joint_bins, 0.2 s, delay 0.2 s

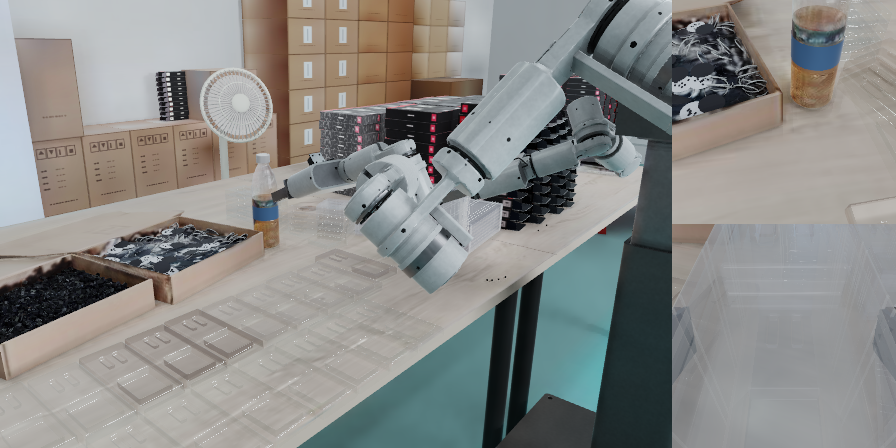R joints -58 105 15 -93 -29 80 59, 441 62 159, 86 30 -40, 33 -94 0, 74. L joints -119 -54 160 -108 25 56 -80, 631 316 183, 90 -16 -41, -17 -98 0, 94. Camera -178 1105 478, 63 -71 -31, -75 -67 0

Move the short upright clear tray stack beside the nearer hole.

132 129 154 154 105 104 139 154 128 128 128 128 128 128 128 255
